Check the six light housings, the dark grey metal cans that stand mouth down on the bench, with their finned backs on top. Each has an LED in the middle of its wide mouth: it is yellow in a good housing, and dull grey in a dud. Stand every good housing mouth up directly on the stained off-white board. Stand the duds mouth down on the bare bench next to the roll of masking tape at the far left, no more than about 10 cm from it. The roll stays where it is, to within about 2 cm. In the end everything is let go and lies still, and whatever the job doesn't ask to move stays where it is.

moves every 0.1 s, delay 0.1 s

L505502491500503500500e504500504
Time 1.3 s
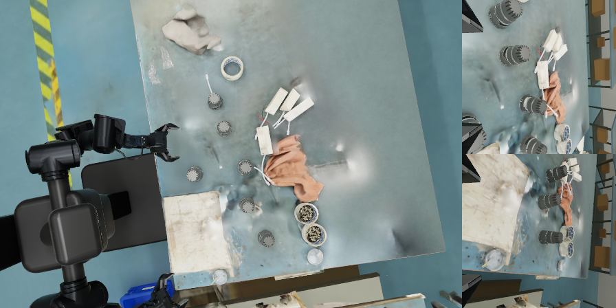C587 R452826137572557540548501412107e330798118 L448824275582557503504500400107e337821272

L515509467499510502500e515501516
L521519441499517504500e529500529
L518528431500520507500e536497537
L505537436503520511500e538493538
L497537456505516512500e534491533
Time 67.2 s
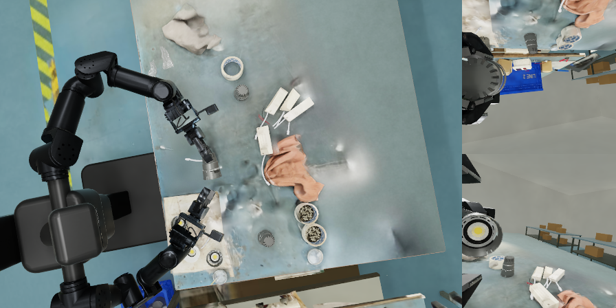C587 R479800236548505587508599490106e396822132 L476802256555509417497401487049e372782325

R500502503509502507500 L500497498488495502490
R500503501505502504500e499499495 L499498499494497501490
R500503500e503498492
R498502500 L500498500
L501498501
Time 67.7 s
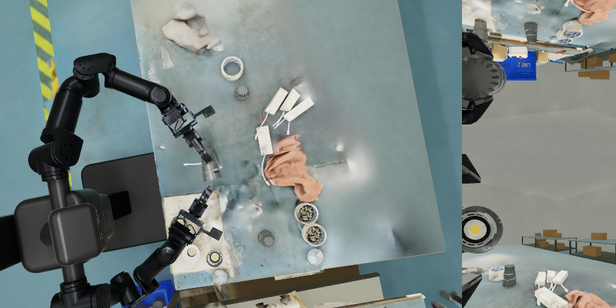C587 R480801237551500586500600500106e393823133 L476801255559501419500400499049e369783325

L501498501
L501498501
L501498501
L501498501
L501498501
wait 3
R500498504 L500497496
R500495509 L500495492
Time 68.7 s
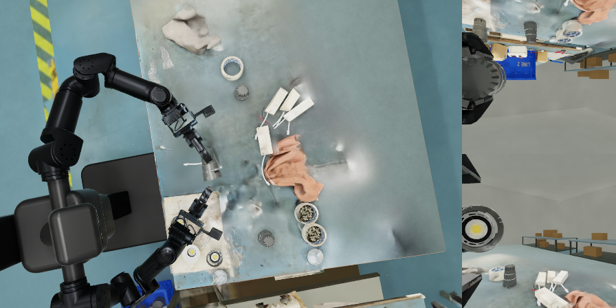C587 R479801237551500586500600500106e393823132 L476801255560500420500400500049e369783325

R500492512e512498501 L498493488
R500491512e515497498 L498493488
R499494510499499499489 L498495490
R498495508499499500489 L499497493
R499498504500499500460 L499498495
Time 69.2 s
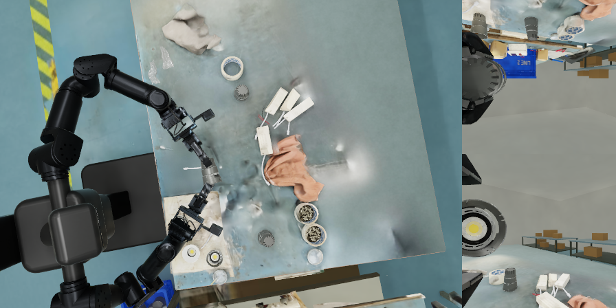C587 R480798242551500586500600500101e397822133 L476798251560500420500400500049e369783325

R499498502501500500460e504499498 L499499497
R500500501500500500461
R499500501500500500476
R499500501500499499476
R499500501500499500476
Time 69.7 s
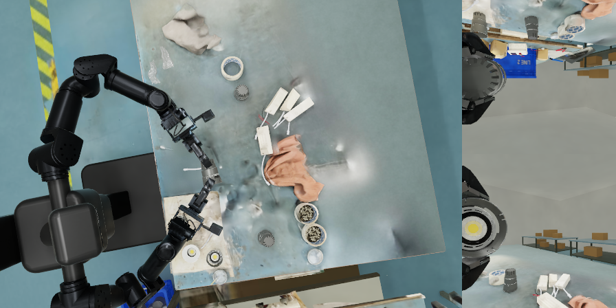C587 R480797242551500586500600500073e398822133 L476797251560500420500400500049e369783325

L499501499500500500526
L499501499500500500526
L500501500500500500520
L501501501500500500505
hold
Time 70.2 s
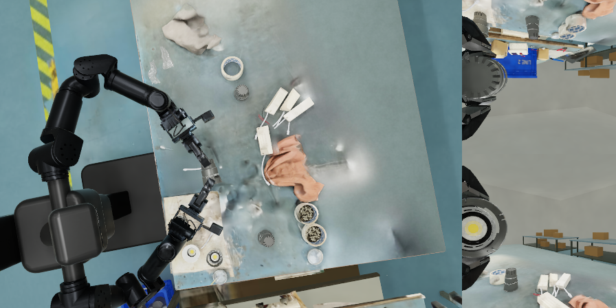C587 R480798242550500586500600500073e399822132 L476797250560500420500400500073e369783325

hold
hold
R502495494 L499496508500500500532
R503491487 L497491515500500500532
R506488482 L498489519500499500523
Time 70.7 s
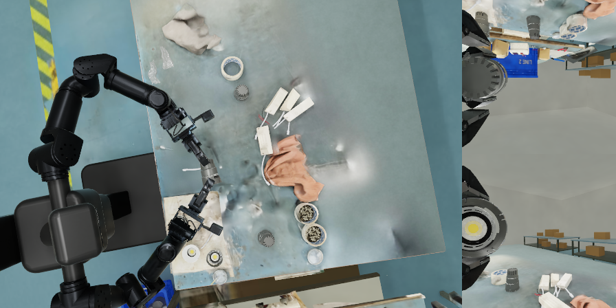C587 R480797241550500587499600500073e399821132 L475797251559500419500400501091e368782326

R505489483 L498490517500499500507
R503494489 L498494510
R502498495e503498493 L500498504
Re502498495
hold
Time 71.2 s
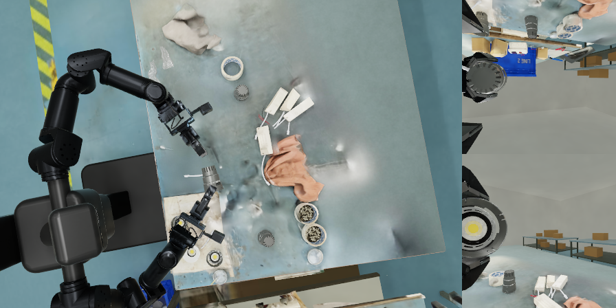C587 R481794236550500587500600500073e400820128 L474794257560500420500400500106e366778328

hold
hold
L499500511e498496502
L495501534e494488505
L491501555e491482508
L492500550e492484506
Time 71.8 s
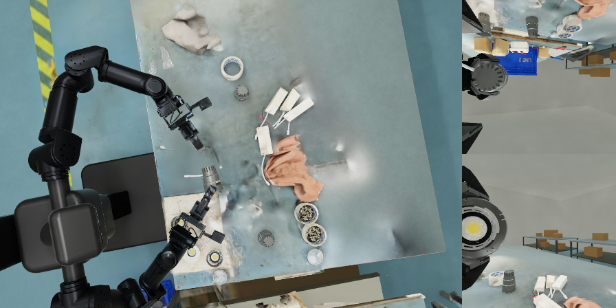C587 R481793236550500587500600500073e400820127 L472793264559499419500400502106e365776328

L497500525e496492503
L500501506
hold
hold
hold
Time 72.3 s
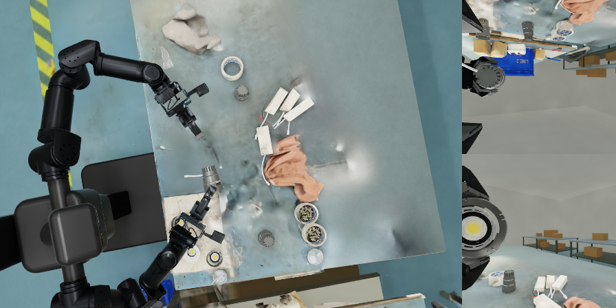C587 R481793236550500587500600500073e401820127 L471793274560500420500400501106e363773330

hold
R495500504497499498490e503499499
R484502513490494495490e512495495
R469507521481488492490e524489489
R458514521472485487490e535481482
R454525512464484482490e541473478
R459536495458485479490e543466475
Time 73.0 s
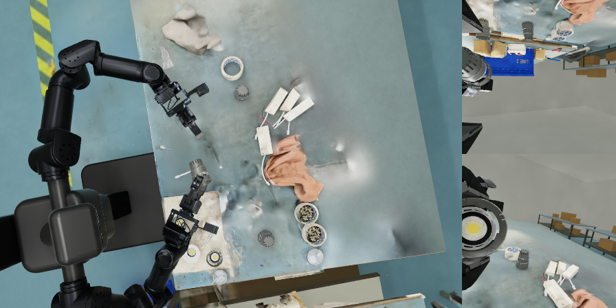C587 R468799243537523590515594469073e410814122 L471793274560500420500400501106e363773330

R472542474455489477490e541461473
R487542455455493475490e536457471
R501535442458497475490e529455472
R511525436462500477490e522457474
R516513439468502479490e515463478
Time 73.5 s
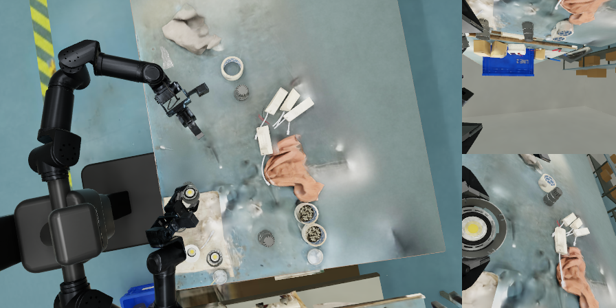C587 R458820223546568557549534420073e427796109 L471793274560500420500400501106e363773330

R516505450477503483490e509471483
R511501469487502490490e504482489
R505500486494501496490e502492495
R503499496
hold
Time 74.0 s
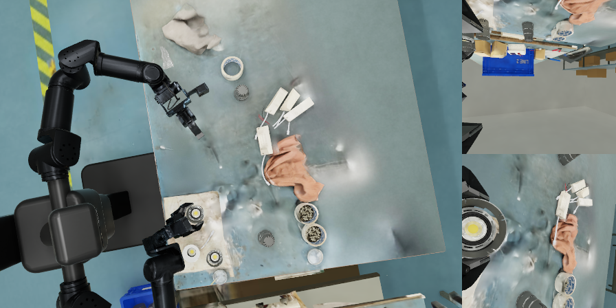C587 R463823207561571536550501414073e431785103 L471793274560500420500400501106e363773330

hold
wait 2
R501506499
R501512499
R499517500
R499516499
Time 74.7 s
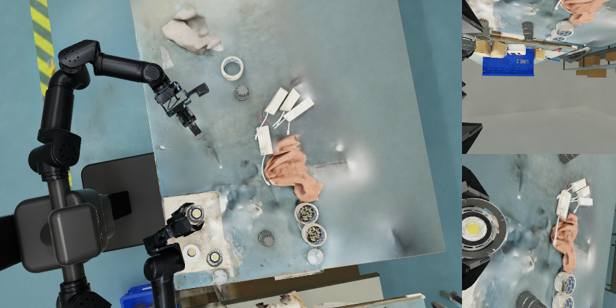C587 R464825206561570536550500414073e430786103 L471793274560500420500400501106e363773330

R499516500
R499516500
R499517500
R498515500
R499515500
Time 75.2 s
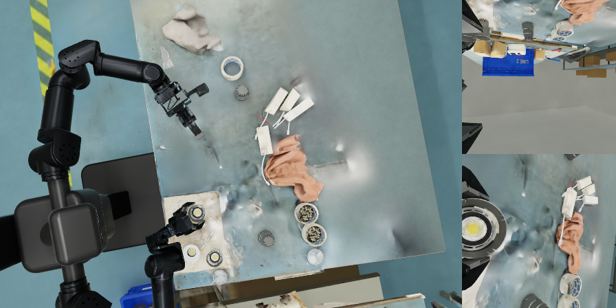C587 R464832206561571535550499414073e428788103 L471793274560500420500400501106e363773330

R499516501
R499517500
R498516501
R499515500
R499515501
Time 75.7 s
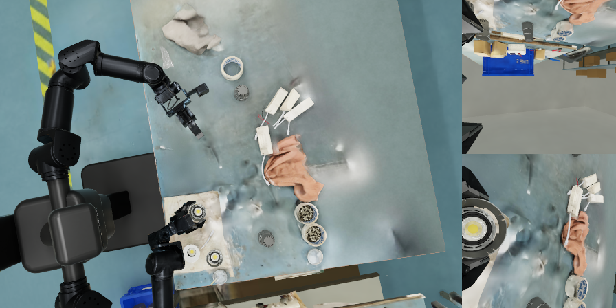C587 R464840206561571535550499414073e426791103 L471793274560500420500400501106e363773330

R499516500
R498516501
R498516500
R498516501
R499516500
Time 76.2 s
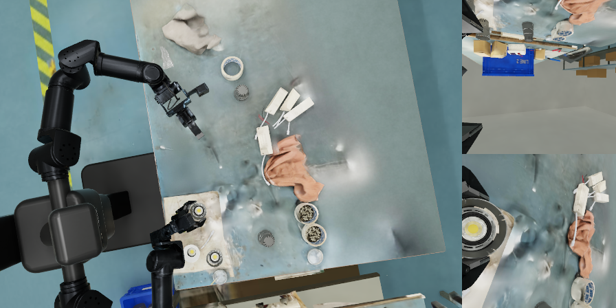C587 R464847206561571535550499414073e425793103 L471793274560500420500400501106e363773330

R499515501
R499509500500500500514
R498503501500500500514
R498503500500500501512
R499502500
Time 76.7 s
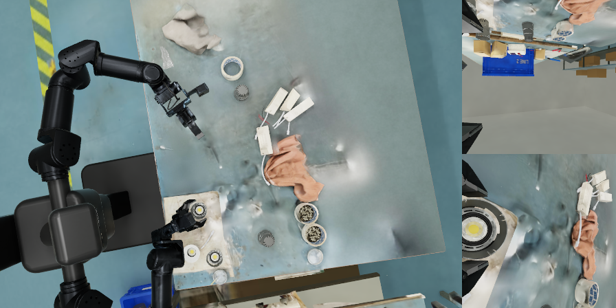C587 R464851206562570536550500414084e424794104 L471793274560500420500400501106e363773330

R499502500
R499502499
R499502499
R499486500500500500506
R500471500500500500506
R512460496500500499520
R523459491500500499517
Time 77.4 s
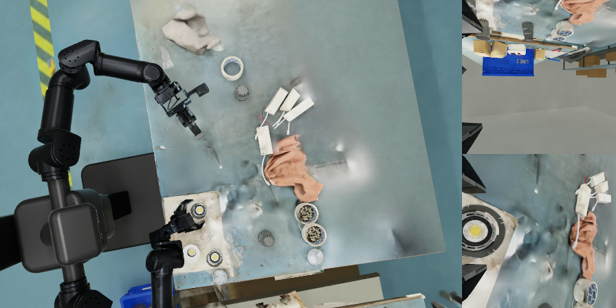C587 R463845206560572535551500414092e425792103 L471793274560500420500400501106e363773330

R524468491500500498512
R518478494
R507491497
R503496499
hold
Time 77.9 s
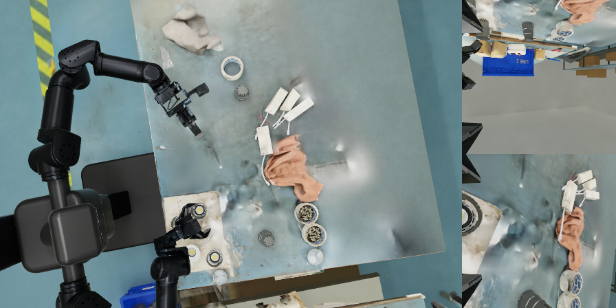C587 R470834203561571535550500414106e428786101 L471793274560500420500400501106e363773330

hold
L502504496e501503499
L508515484502499500500e506514495
L516528467503498500500e510528488
L521534451502497499500e514541480
L525534442502495499500e514550472
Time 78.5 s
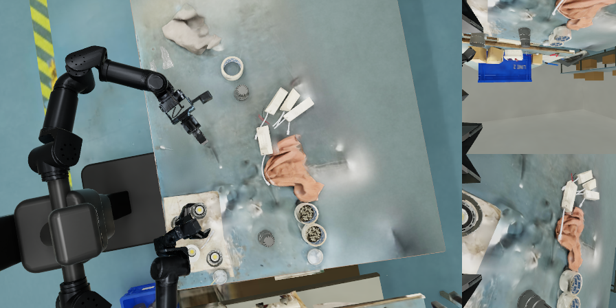C587 R470834203561571535551500414106e428786101 L476802266562503422500400496106e366781326

L527529439500492499500e512554464
L527519442498489498500e509553458
L525511448496487499500e505550454
L522502458495486500500e501543454
L518497470494487500500e499535457
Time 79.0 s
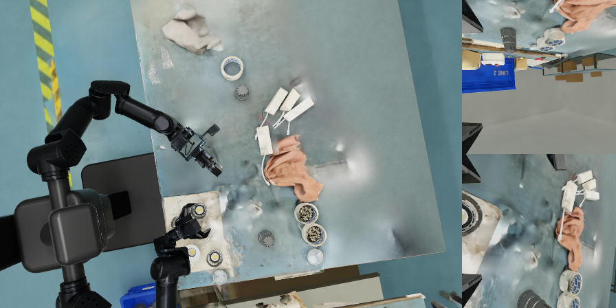C587 R470834203561571535551500414106e428786101 L491814239576503435499400495106e371805308

L513495481495489500500e497525466
L507496491496493501500e497514478
L502497497498497500500e498506491
L501499502
hold
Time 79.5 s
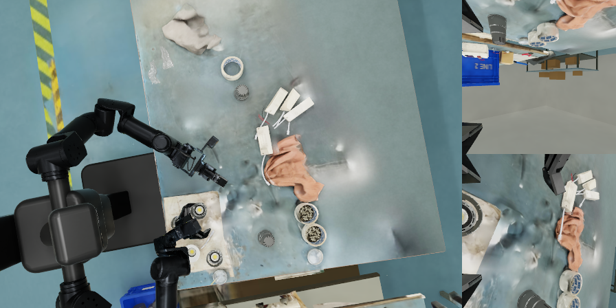C587 R470834203561571535551500414106e428786101 L496813232584500445500400500106e371815295

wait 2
R506500499500500499500e500500500
R522500499501501497500e501502502
R544500496500503495500e503503506
R561500492500505495500e505505510
R574499486500506495500e506506512
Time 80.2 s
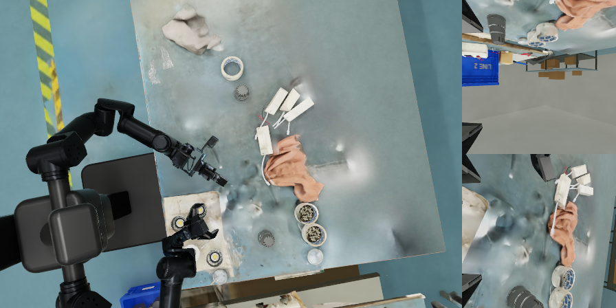C587 R482834202565568535549498413106e429787102 L496813232584500445500400500106e371815295

R580501477499507496500e506507514
R579503468499509498500e506507514
R573506461500510501500e506507514
R563510457501510503500e505507513
R550514457502509505500e504507512
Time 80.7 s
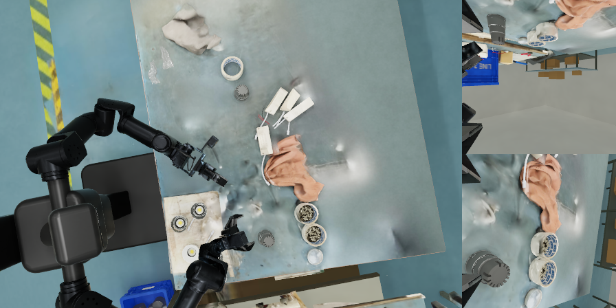C587 R520835189571566526538495408106e432789109 L496812232584500445500400500106e371815295

R535517462502508506500e503506511
R524515470502507506500e503504509
R513510482501504504500e502503506
R505504493e501502503
hold
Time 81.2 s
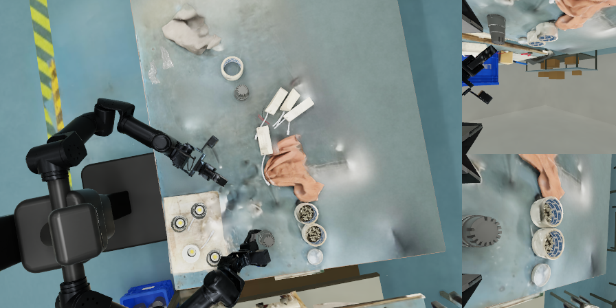C587 R534841174568571520529499404106e434791113 L496812232584500445500400500106e371815295

R499502501
R499502501
hold
hold
hold
hold
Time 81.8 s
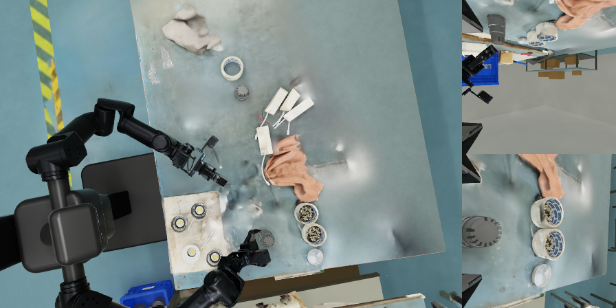C587 R534841174568571520529500404106e434792113 L496812232584500445500400500106e371815295

R505504500500500500493
R509508501500500500493
R511509502500500500494
R508510503500500500488
R507512502500500500490
R505514502500500500492
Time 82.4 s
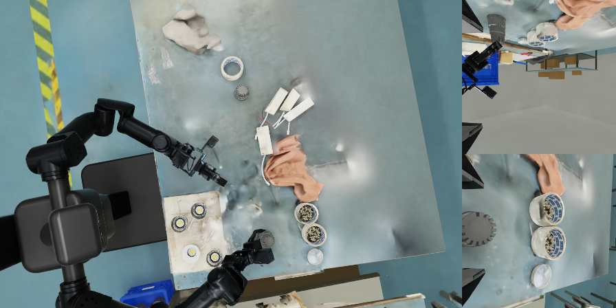C587 R537845174568571520529499404097e435792116 L496812232584500445500400500106e371815295

R503509501
R501509502501500500489
R502512501501500500489
R500517501500499501492
R499514501
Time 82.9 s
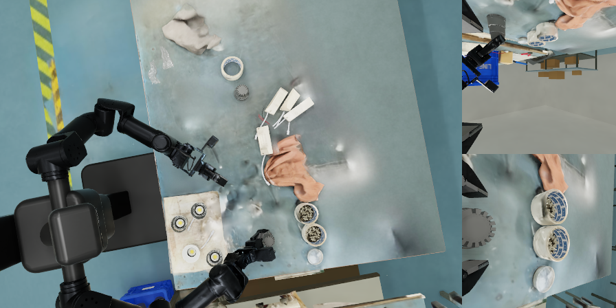C587 R539851174568570520529500404081e435793118 L496812232584500445500400500106e371815295

R500507501500500500460
R500502501500500500460
R499501501500500500468
R499501500500500500480
R499501500500500500480
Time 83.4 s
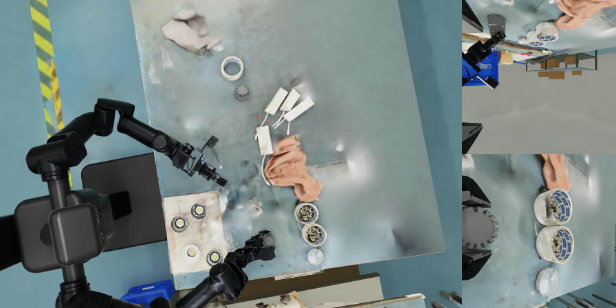C587 R539854174568571520529500404058e435794119 L496812232584500445500400500106e371815295

R499501500500500500480
R498492502
R496482504
R492471511505500501490
R488465517510500501490
R483469522514500502490
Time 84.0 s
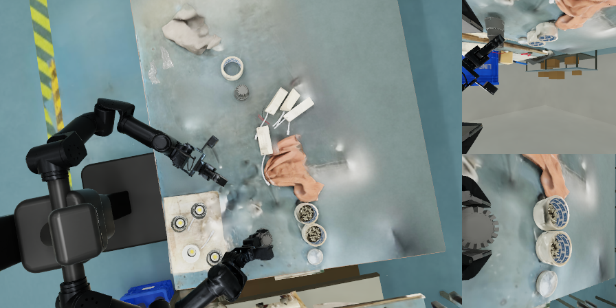C587 R536847178566571523528505404058e435794117 L496812232584500445500400500106e371815295

R480474524517501503490
R479476524519501504490
R478476524519501504490
R479477523519501503490
R478477524519501503490
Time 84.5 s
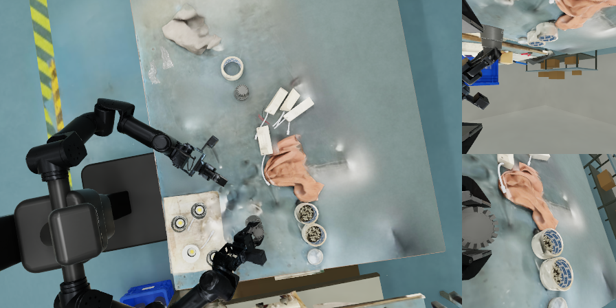C587 R525835191561566544526536410058e429798114 L496812232584500445500400500106e371815295

R479479523519501504490
R480479523519501505490
R481481521519501504490
R482481520519501504490
R483484519519501505490
